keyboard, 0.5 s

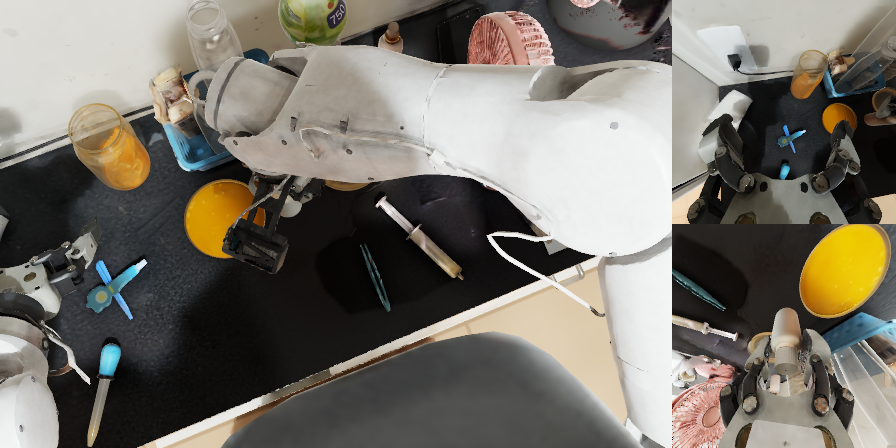R -63 808 253, 0 100 -2, -92 0 39, 41. L -325 687 160, -17 58 80, 97 -3 23, 120. Camera 887, 0 97 25, 100 0 0

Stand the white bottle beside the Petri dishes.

R> f5 x41
